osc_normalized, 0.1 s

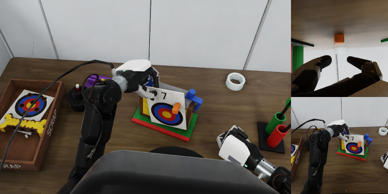R 439 -254 49, 87 -20 -44, 25 97 4, 29, tips -5 117 183, -5 165 178, -14 122 115, -33 124 111, -52 128 109. L 514 6 172, -6 -60 -79, 95 -28 15, 4, tips 9 133 173, 7 155 172, 17 123 114, 36 124 110, 55 128 108. Camera -3 21 815, 61 2 -79, 4 -100 0

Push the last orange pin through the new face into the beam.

[-0.002, 0.003, -0.002, 0.000, 0.000, 0.000, 0.31, 0.000, 0.000, 0.000, 0.000, 0.000, 0.000, 0.000, 0.000, 0.000, 0.000, 0.000, 0.000, 0.000, 0.000, 0.000, 0.000, 0.000, 0.000, 0.000, 0.000, 0.000, 1.00, 0.000, 0.000, 0.000, 0.000, 0.000, 0.000, 0.000, 0.000, 0.000, 0.000, 0.000, 0.000, 0.000, 0.000, 0.000]
